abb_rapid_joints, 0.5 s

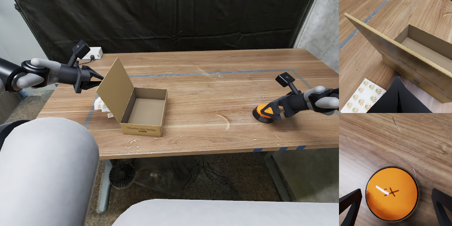R joints 2 62 10 -120 36 52 -32, 542 -326 50, 55 33 -77, 52 -85 1, 89. L joints -5 85 2 -111 56 12 -53, 543 298 164, 45 -72 -53, -85 -53 0, 0. Torso joints 640. Base. Camera 68 59 507, 69 2 -72, 2 -100 0
T_ROB_R: MoveAbsJ [1.6,61.9,9.7,-119.5,36.4,52.0,-32.3], vmax, fine, tool0;
T_ROB_R: g_MoveTo 89.1;
T_ROB_L: MoveAbsJ [-4.8,84.7,2.3,-110.6,56.2,12.1,-53.1], vmax, fine, tool0;
T_ROB_L: g_MoveTo 0.0;
Set_torso [640.0];
Set_base [0.0,0.0,0.0];

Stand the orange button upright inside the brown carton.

T_ROB_R: MoveAbsJ [1.7,61.2,8.5,-118.5,35.4,50.9,-32.3], vmax, fine, tool0;
T_ROB_R: g_MoveTo 89.8;
